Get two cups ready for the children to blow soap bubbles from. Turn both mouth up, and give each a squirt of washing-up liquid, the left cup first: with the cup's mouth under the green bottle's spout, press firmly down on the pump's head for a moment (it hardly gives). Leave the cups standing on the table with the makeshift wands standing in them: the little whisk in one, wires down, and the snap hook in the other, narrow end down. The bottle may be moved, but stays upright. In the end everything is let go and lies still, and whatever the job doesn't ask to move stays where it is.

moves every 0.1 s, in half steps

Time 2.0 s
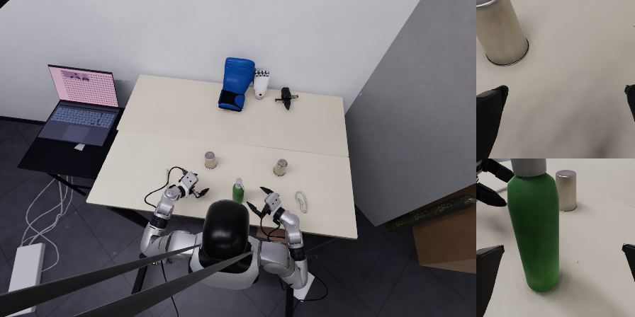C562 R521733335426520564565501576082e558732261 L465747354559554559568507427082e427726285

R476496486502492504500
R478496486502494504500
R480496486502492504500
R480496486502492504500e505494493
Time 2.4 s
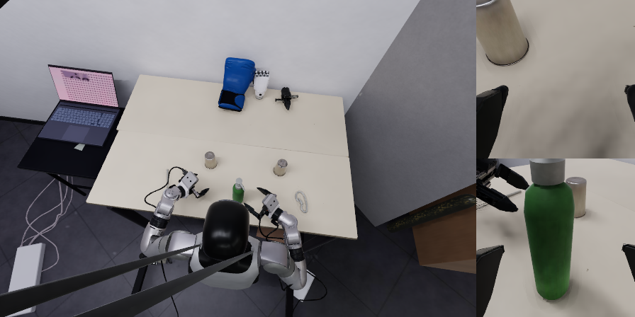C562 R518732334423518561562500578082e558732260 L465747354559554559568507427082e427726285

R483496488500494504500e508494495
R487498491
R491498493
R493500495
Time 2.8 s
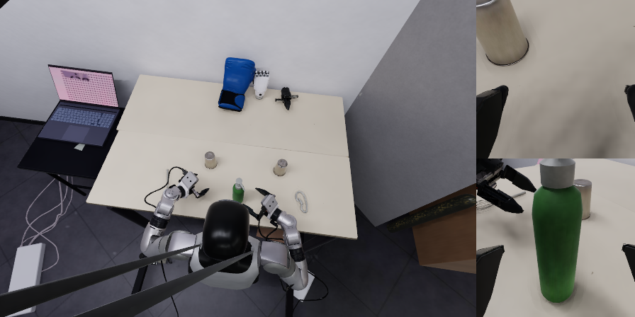C562 R517732333422517560561500579082e558732260 L465747354559554559568507427082e427726285

R495500494
R495500494
R496500496
hold
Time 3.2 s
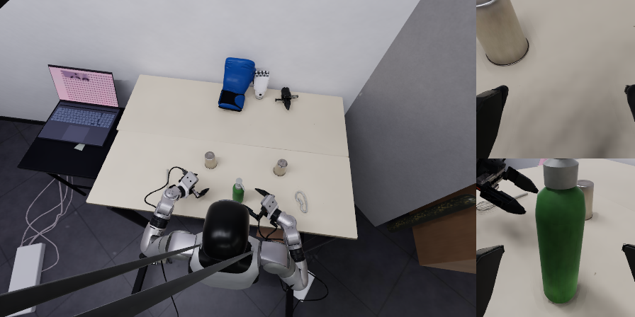C562 R516731332422517560561501579082e558732260 L465747354559554559568507427082e427726285

hold
hold
hold
R485514514
R471526525
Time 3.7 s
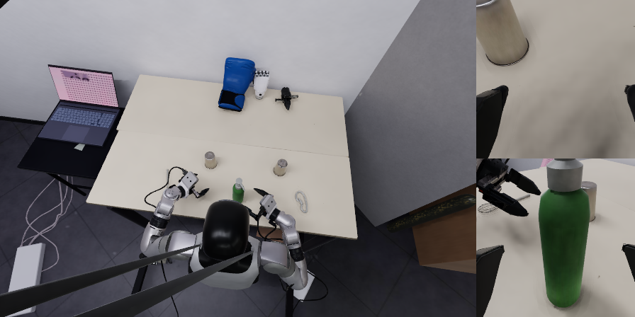C562 R514732333421516559560502580082e558732261 L465747354559554559568507427082e427726285

R476526523
R474524521
R474518523
R473518525
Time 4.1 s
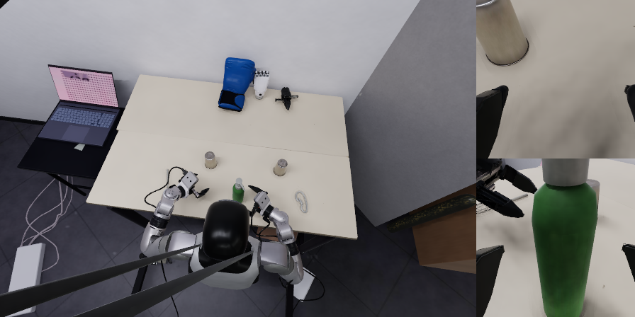C562 R509735337421516559560502580082e556735265 L465747354559554559568507427082e427726285

R478518520
R482516516
R489510511
R491506509
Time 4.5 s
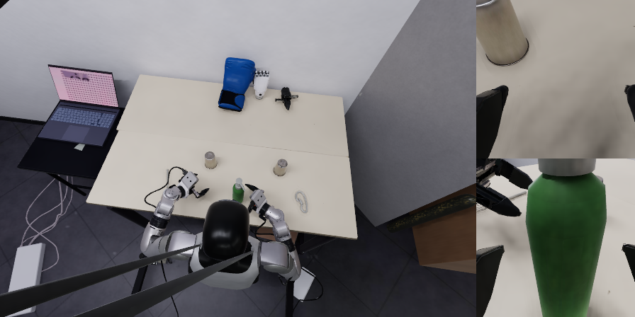C562 R506738339421517559560502580082e554736268 L465747354559554559568507427082e427726285

R489502511
R487502513
R487504513
R487504511
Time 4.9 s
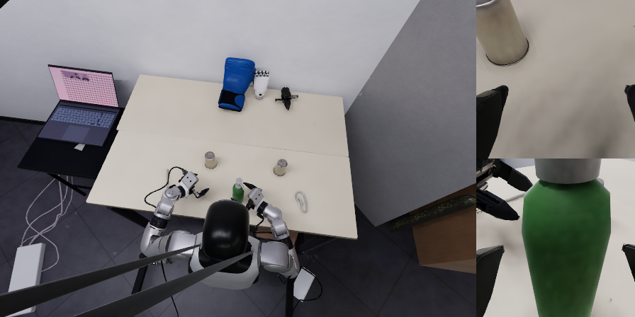C562 R504738341421516559560502580082e553737270 L465747354559554559568507427082e427726285

R491504507
R496504504
R498502504
hold
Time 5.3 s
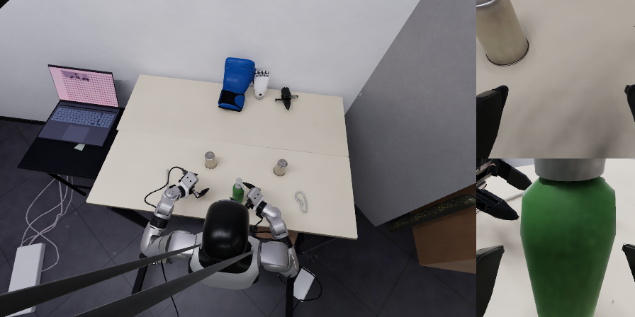C562 R503738342421517559560502580082e553737271 L465747354559554559568507427082e427726285

hold
hold
hold
hold
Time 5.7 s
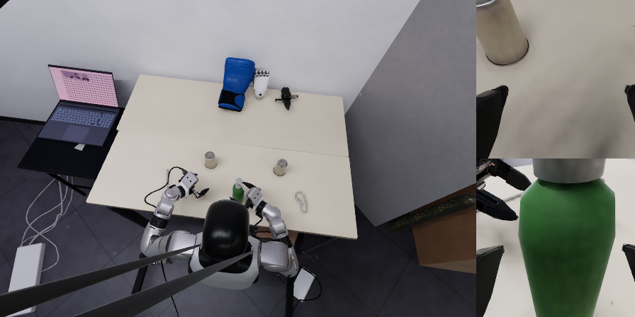C562 R503738342421517559560502580082e552737271 L465747354559554559568507427082e427726285

hold
hold
R500500500500500500460
R500500500500500500460
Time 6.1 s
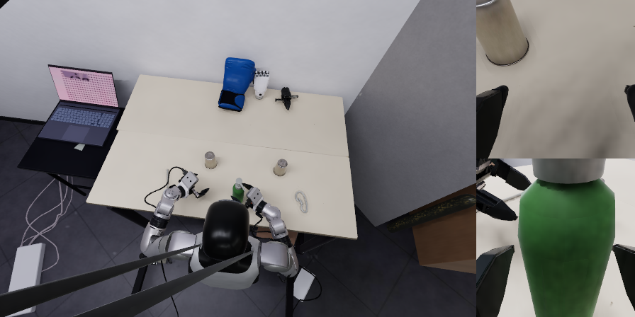C562 R503738342421517559560502580058e552737271 L465747354559554559568507427082e427726285

R500500500500500500460
R500500500500500500460
R500500500500500500460
R500500500500500500460
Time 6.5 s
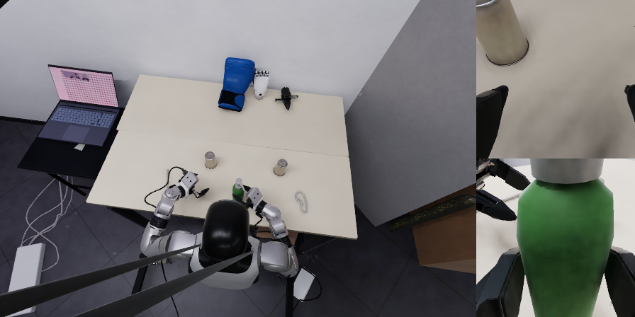C562 R503738342421517559561501580048e552737271 L465747354559554559568507427082e427726285

R500500500500500500460
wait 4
R500486504 L498496516498502500500
R501472510500504500490 L495490531496504500500
R506468538502514500490 L493488547492506501500
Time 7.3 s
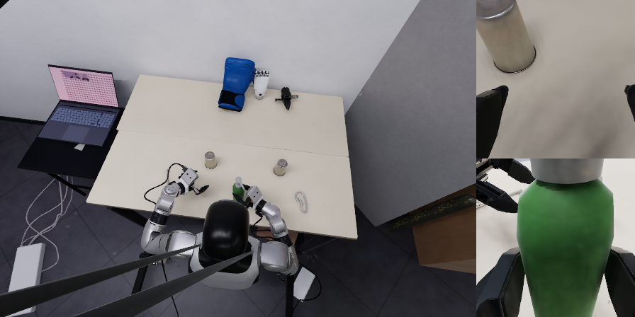C562 R504737344423520561562502578048e552737273 L465745358560554559566507426082e427725289

R509464563504522502490 L491490551488508501500
R508472551504516504490 L494496535490506501500
R512492557500520502490 L493502525490504501500
R511498567502524502490 L494498523494502501500
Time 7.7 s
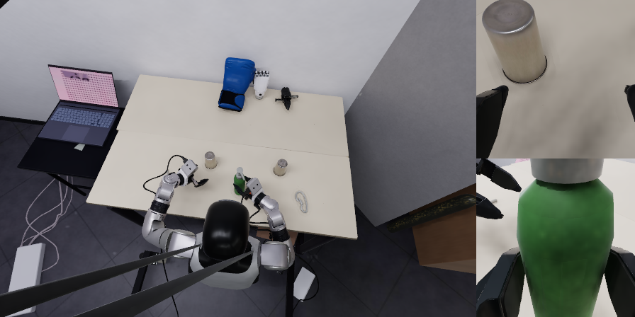C562 R505735354430520569571502571048e549738280 L464744365562557553564503423082e428721298

R511494579504528502490 L493490529496502502500
R505494580504528500490 L495492531494502503500
R499490581504528500490 L496490533494502505500
R496488575506526499490 L495492531494502505500
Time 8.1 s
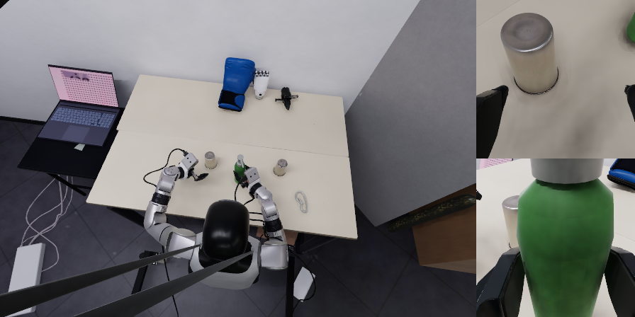C562 R505735367443520580582502557048e543737289 L464742370562560551562501422082e429718304

R497496561504522500490 L495492531495500507500
R495496551506518499490 L498492532495500509500
R492492541508514499490 L499492528495498509500
R492488535508512499490 L498494522495498507500
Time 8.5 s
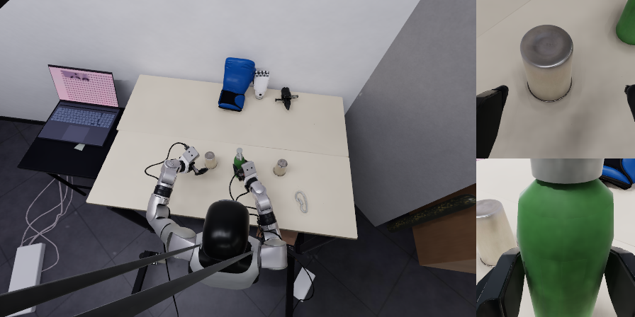C562 R505738376453521586588502548048e538737293 L464741375560564549562502422082e431715310

R491486529508510499490 L500494518496500504500
R492484517508506501490 L499494512
R493488511508502501490 L501494512498500502500
R495492509506500499490 L504490516
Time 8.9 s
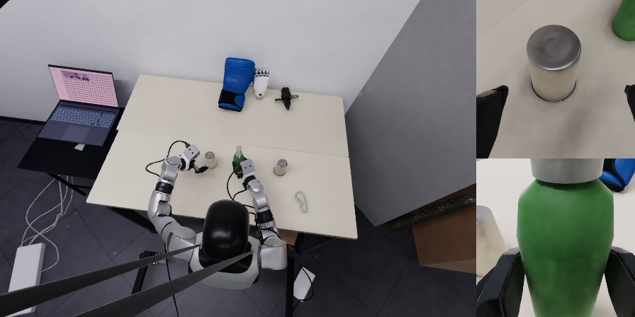C562 R504738378457520588590501544048e536736295 L464741377559566547562501422082e433713312

R495498509 L502486520500500504500
R493502509504502500490 L500488520498500504500
R493506507 L502490518
R494506505 L501492512
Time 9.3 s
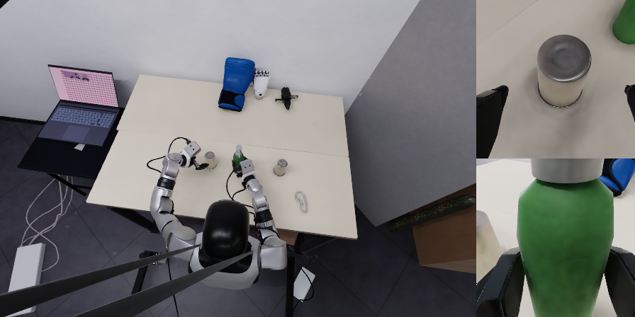C562 R504738380458517589590501543048e535736295 L464740380557568547563501422082e435711315

R496504500 L501492506
R498504500 L503490506
R498504500 L503488506
R498504500 L503488506
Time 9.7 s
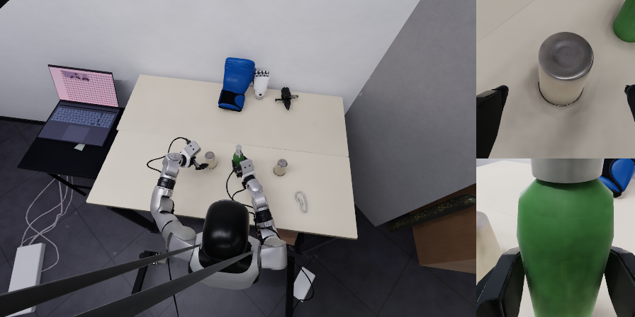C562 R504738380458517589590501543048e535736295 L464740380557568546563501422082e435711315

R498504500 L505488506
R498504500 L502492504
R500504500 L500496502
R500504500
R500504498
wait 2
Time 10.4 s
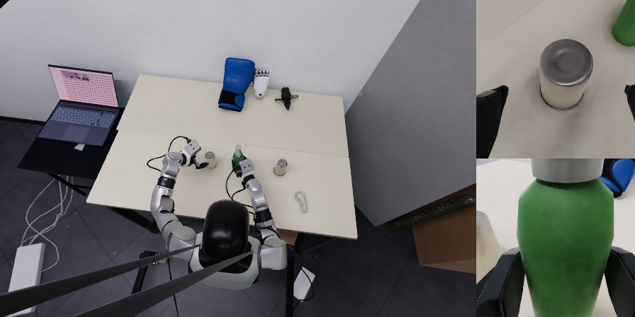C562 R504738380458517589590500543048e535736295 L464739380557567547562501422082e436711316

R500504500500500500534 L513516509
R500504500500500500534 L524530517
R500500500500500500528 L526536521
R498484502504500502509 L512524515
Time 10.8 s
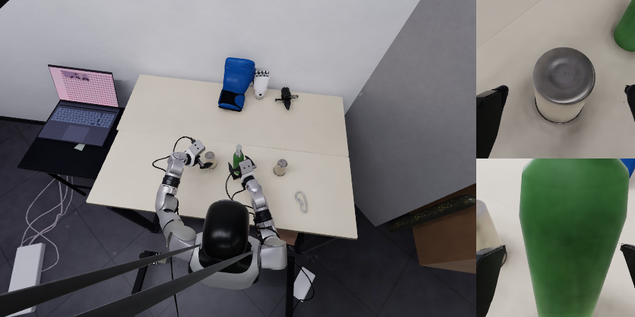C562 R504741379458520588590500543080e535736295 L468743383558567546562501421082e439712318

R498484502 L507520511
R498486502 L509518511
R500490502 L513518511
R500494502 L511516509
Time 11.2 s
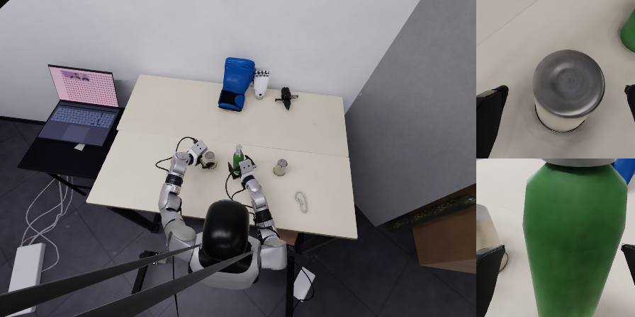C562 R504739380457519589590500543080e535736295 L470746384558567546562501422082e441712319

R500496502 L509514507
L509512507
L509512507
L509512507
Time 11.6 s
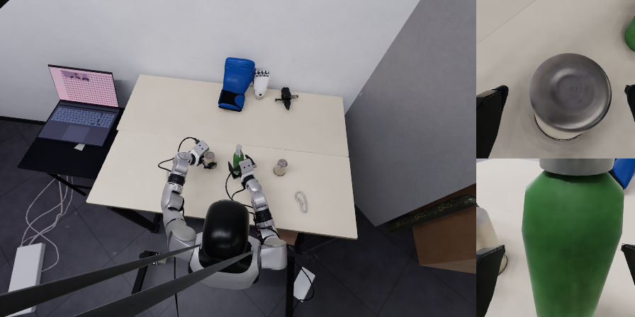C562 R504739380458518589590500543080e535736295 L471748386558567546562501422082e443713320

L507508505
L504504504
hold
hold
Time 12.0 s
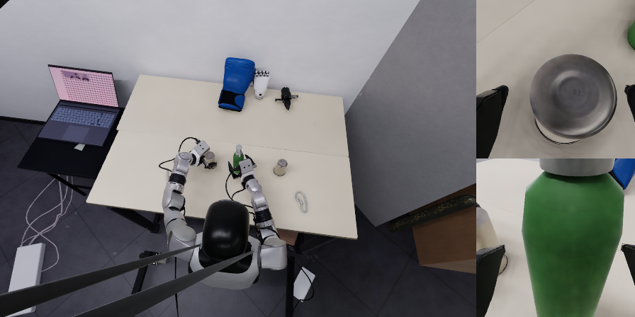C562 R504739380458518589590500543080e535736295 L472749386557567547562501422082e444713320

hold
hold
hold
hold
hold
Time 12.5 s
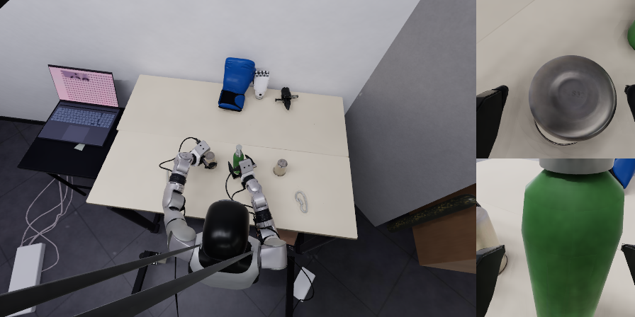C562 R504739380458518589590500543080e535736295 L472749386557567547562501422082e444713320

L500500500500500502460
L500500500500500502460
L500500498500500500460
L500500498500500500460
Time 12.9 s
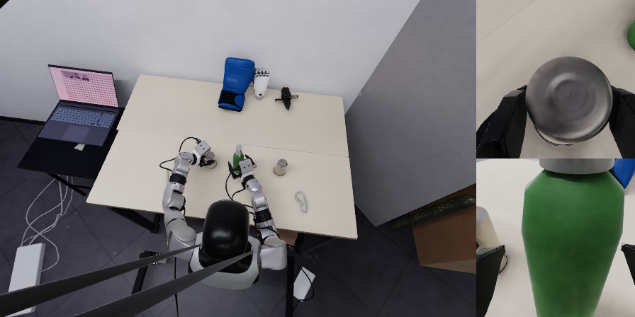C562 R504739380458518589590500543080e535736295 L472749386557568547562502421050e444713320

L500500500500500500460
L496502500498500500460
L496502498
hold
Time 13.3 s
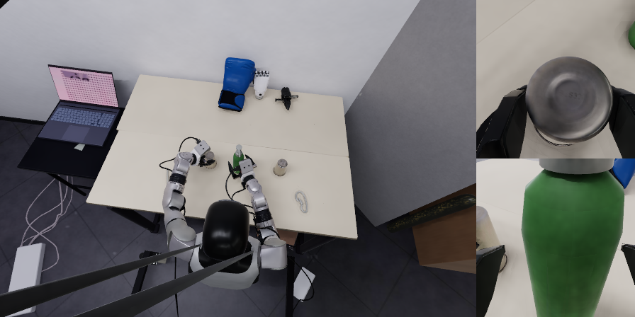C562 R504739380458518589590500543080e535736295 L472749386557568547562502422050e444712320

hold
hold
R511498473500498504500 L500488498504502500490
R522498447501496508500 L500474496506504499490
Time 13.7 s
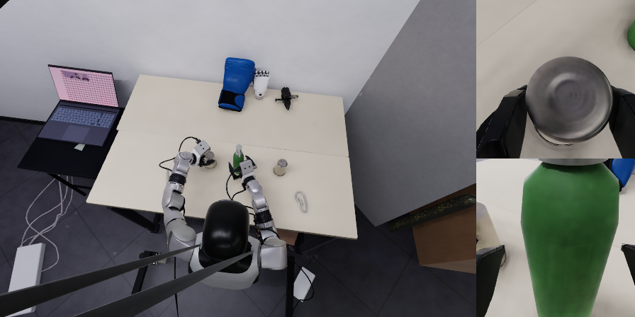C562 R505740377458518589590501543080e536737293 L472748386557568547561503421050e443713320

R526494427500488522500 L505464489518512498490
R524488425499482532500 L508458483528518495490
R517484436498478540500 L514460480536524494490
R512480446499478542500 L518460482539526492490
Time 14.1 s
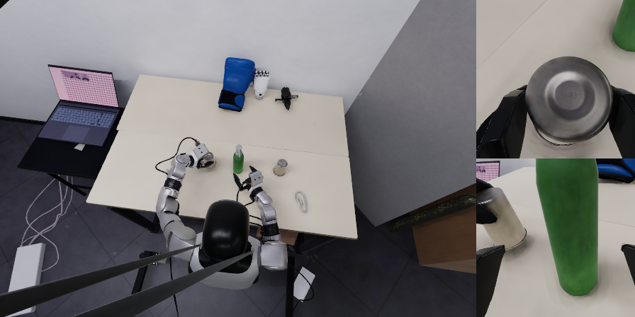C562 R509740365447511584584518551080e540740282 L472744383562561549552515416050e438715315

R507484457499478542500 L516466482541524491490
R508490461497478543500 L514470482542524493490
R506492465494478541500 L512470483544524493490
R507498469488478541500 L512472481544524493490
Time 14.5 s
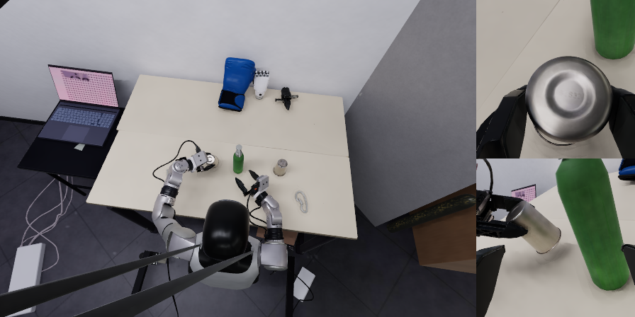C562 R509737359435498576569539561080e542740278 L475741379572547551540533414050e435719310

R505496471484478538500 L510476477544524495490
R503500474480476536500 L509478475544522495490
R501498474477474533500 L511478471542522493490
R500496478475472531500 L513478468538518494490
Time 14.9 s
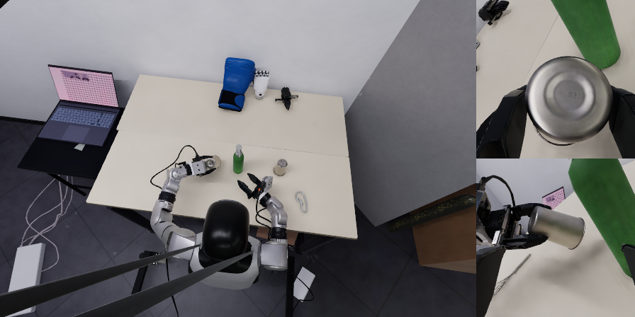C562 R509736355426491567551558564080e544740279 L477739374580534550528552419050e434722305

R498496478471472529500 L516478466536516494490
R496496480469472528500 L518476464536516494490
R496496480467470526500 L520474462533516492490
R498496482466470524500 L520474460531514493490
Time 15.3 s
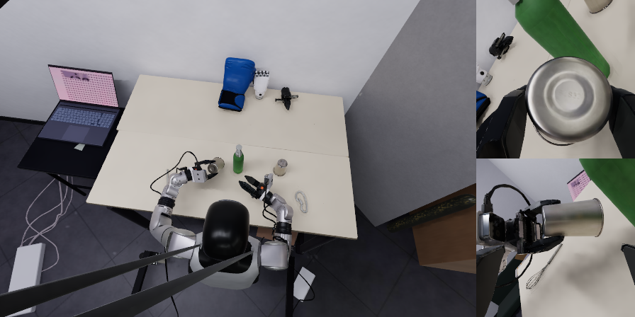C562 R508734352417490555531574559080e547738284 L480736368586523546521567428050e433725301

R498496480466470524500 L522476457531514493490
R498494480466472524500 L522474457531514493490
R498494482466472524500 L522474457531514493490
R500492482467472526500 L521476455531512493490
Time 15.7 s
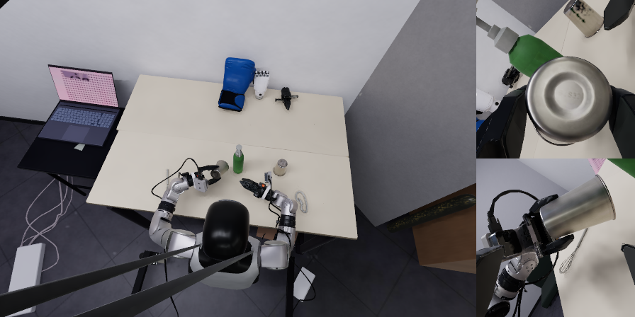C562 R507733350410489542512587548080e550735290 L485732360590513541516578440050e433727298

R500492482467472526500 L523476453533514492490
R500492482467472526500 L521476451533514492490
R498492482466470524500 L521476451533514492490
R500492482466470524500 L521478451531514493490
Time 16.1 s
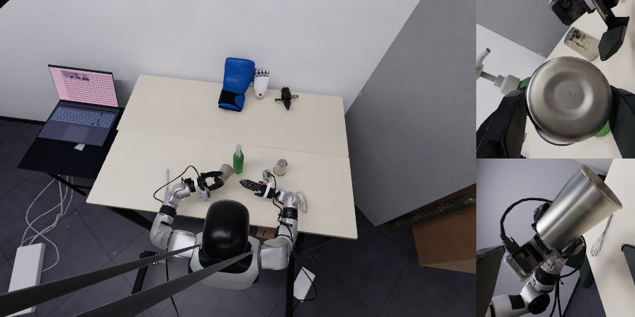C562 R506731347406483528493595531080e552731296 L490729352594503534513588455050e433729295

R500494484468474524500 L521478453529514493490
R502496486472478521500 L518482458525512493490
R503498488477482515500 L512484464521510494490
R505500493485490508500 L506490479511504495490
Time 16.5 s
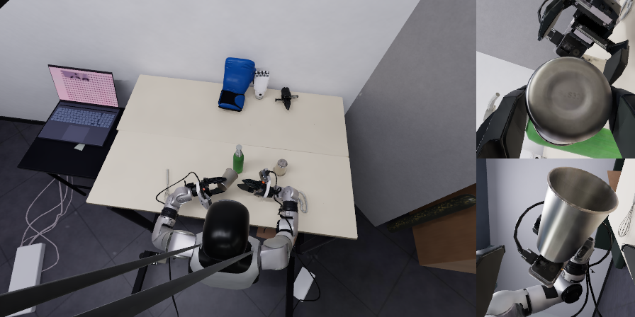C562 R506730345405477519479597516080e553727301 L493726345597497526512594468050e435730293

R503500494487492507500 L504492483510504495490
R506498495489494509500 L504492485507502493490
R506496497489492507500e511482513 L504492483507504493490
R506496497489492507500e511480513 L504492483507504493490
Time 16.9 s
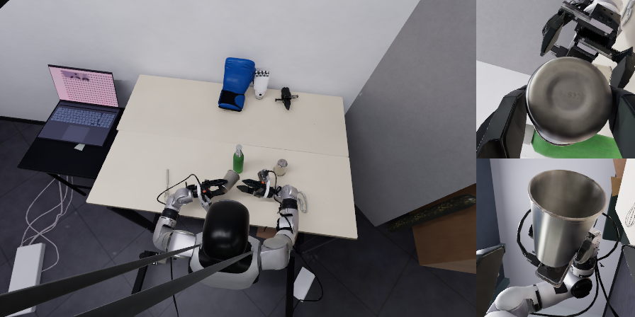C562 R506730344404475515476597509080e553725303 L495725343597494523512596474050e435731292

R506494497489494509500 L504492483508504495490
R504494498489494511500 L504492483508502495490
R506494499493496509500 L502492486506502495490
R506498501494500505500 L501494492503500494490
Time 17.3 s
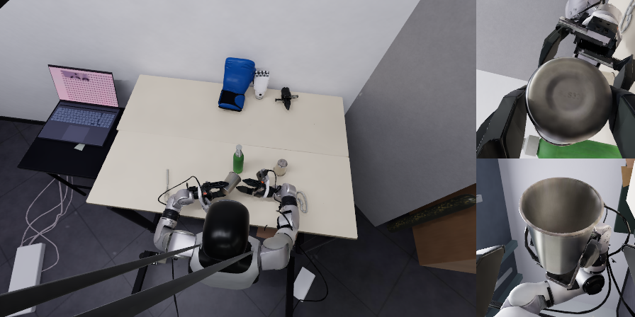C562 R505729343405471512472596503080e553723305 L496724340598493520511597478050e436732292

R506500501 L498496496
R506496503 L496496498
R506494503 L496498500
R506494503
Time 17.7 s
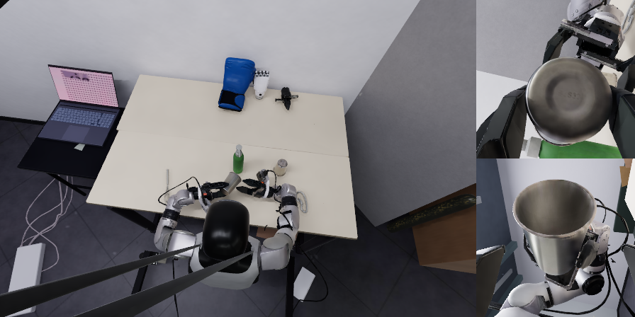C562 R506729343405472512472596502080e553723305 L496724340598492520512597479050e436732292

R506494503
R506496501
R504498502
hold
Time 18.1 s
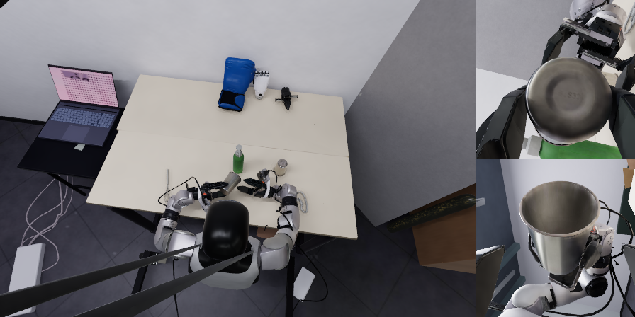C562 R506729344405470513470595502080e553723305 L496723340597491520514597479050e436732291

hold
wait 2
R482494504502498498500
R469490507504498498500
R465484510
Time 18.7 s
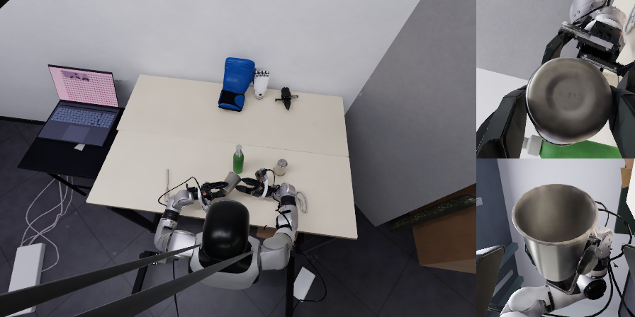C562 R503728344405472513472596502080e552723306 L496723340597490521514597478050e436732291

R477486507
R481486506504498500500
R478488504
R478488504
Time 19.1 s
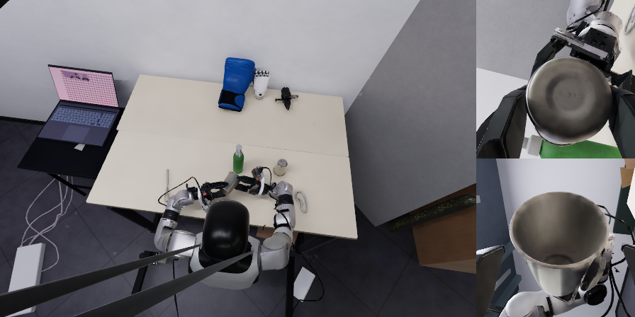C562 R500727346405472512472596503080e550723307 L496723340597490521514597478050e436732291

R480490502504498502500
R482490502
R480490504e501492506
R480490504e501492506
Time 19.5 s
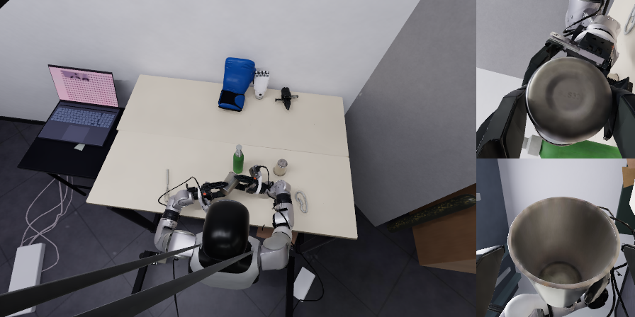C562 R497725346405471511472596505080e549723307 L496723340597490521514597478050e436732291

R486494502
R492498499
R494498499
R496498500
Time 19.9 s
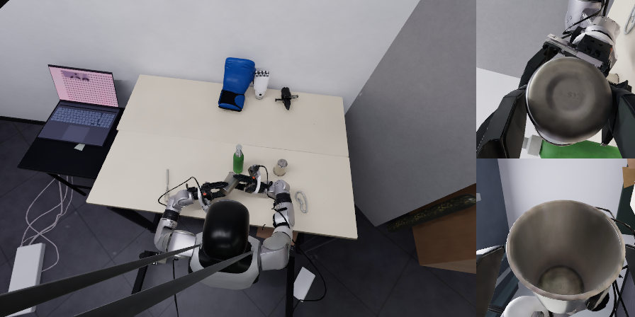C562 R496725346405471511472596505080e549722308 L496723340597490521514597478050e436732291

hold
R496498498
hold
hold
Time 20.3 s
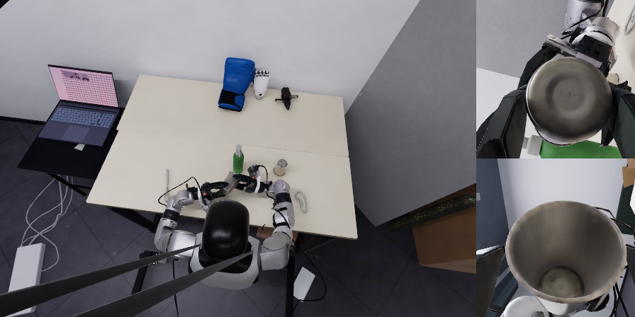C562 R496725346405471511472596505080e549722308 L496723340597490521514597478050e436732291

R498500498502500500460
R500500500502500500460
R500500500502500500460
R500500500500500500460
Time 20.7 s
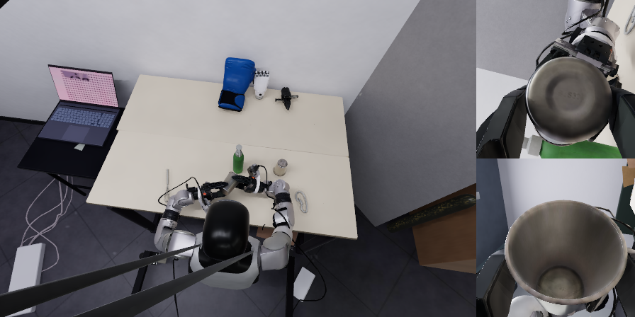C562 R496725346405471511472596505058e549722308 L496723340597490520514597479050e436732291

R500500500500500500460
R500500500500500500460
hold
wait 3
L500500500500500500532
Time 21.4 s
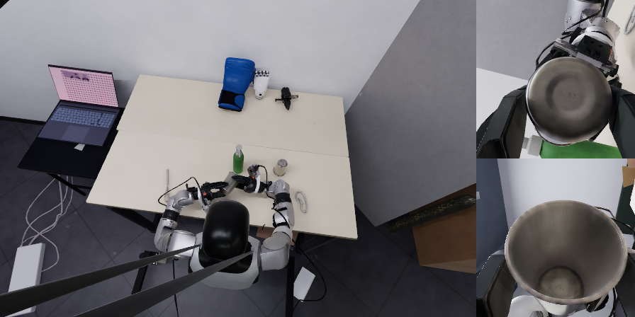C562 R496725346405471511472596505058e549722308 L496723340597490521514597479053e436732291

L500500500500500500532
L500500500500500500526
L500500498500502502507
hold
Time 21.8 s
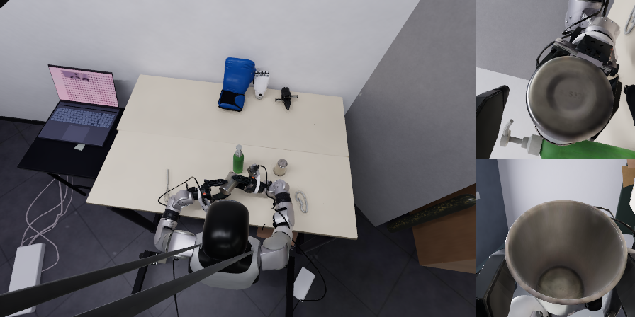C562 R496725346405472510472596505058e549722308 L495723340597490521514597478081e436732291

hold
hold
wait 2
R504498504509504489490 L478502498500498500500
R509494507516508480490 L453502497
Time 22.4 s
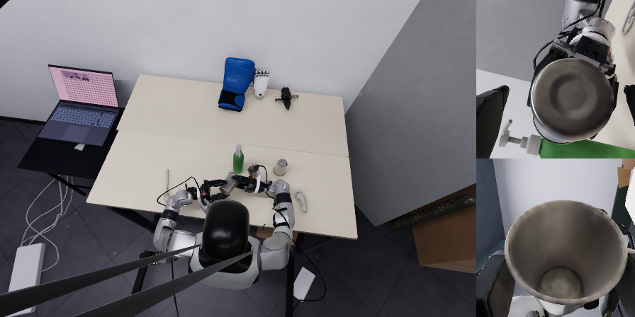C562 R496725347404476511476597508058e550723307 L494724340598492520513597478081e435731291

R513486509523512473490 L443498508496492498500
R513482511527514473490 L446490520492488497500
R515480510529514471490 L460482539488482497500
R515482510531514470490 L470478554484476500500
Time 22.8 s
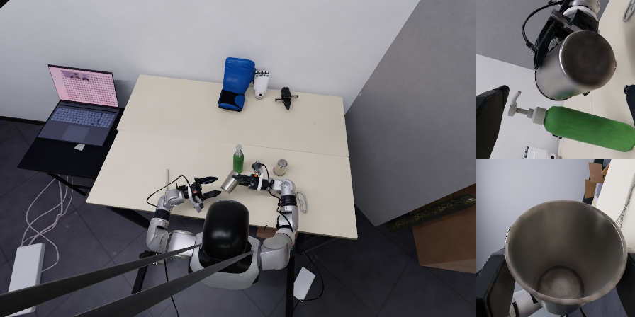C562 R498724348402492516496597525058e553723305 L485722344596493527514596474081e431728291

R515482510529514471490 L484474570478472500500
R513484511529516473490 L494468577476470501500
R511484509520510482490 L498478557482478500500
R511486509520510482490 L500480554478476500500
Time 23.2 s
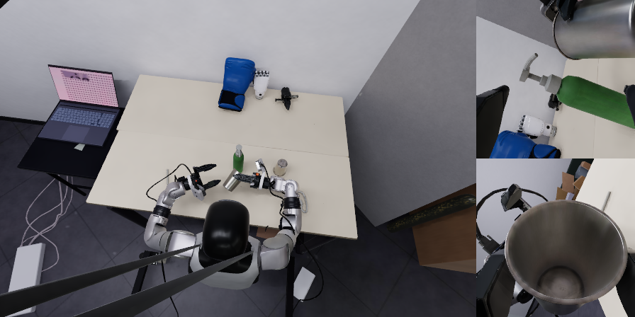C562 R500723350403505522513591538058e556723303 L484718355591498542519592465081e429725294

R513488511521512476490 L503476562474474501500
R513484511527514473490 L507470564466474500500
R515486510527516471490 L510474555460476498500
R513488511527514469490 L511480541455480497500
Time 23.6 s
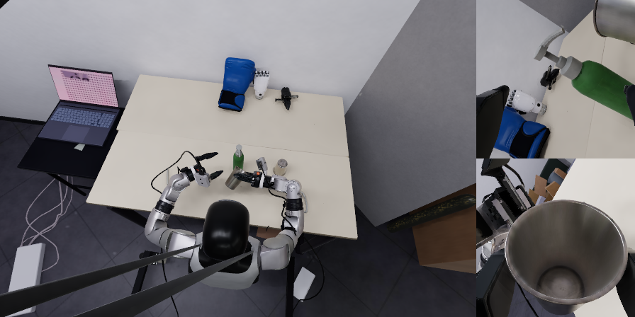C562 R502721352406518531532581550058e557722302 L486713364584507553525583450081e430723299

R513490511527514469490 L511484531455482495500
R511496509526512465490 L511488523457486495500
R509496509526512465490 L510488519457488495500
R509502509524512461490 L510488517459488496500
